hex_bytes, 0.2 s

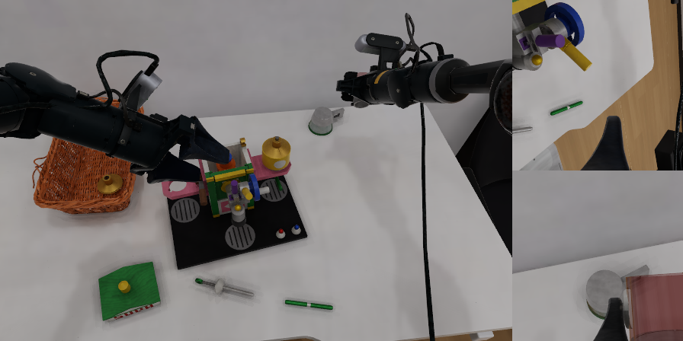R 221 515 605, -10 68 73, 99 12 3, 58. L -71 405 317, 77 63 10, 63 -76 -14, 66. Camera 695, 0 80 60, 100 0 0

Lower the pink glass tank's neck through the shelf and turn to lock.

7D45DA6759668C45FBD517409D585783A7AC982584
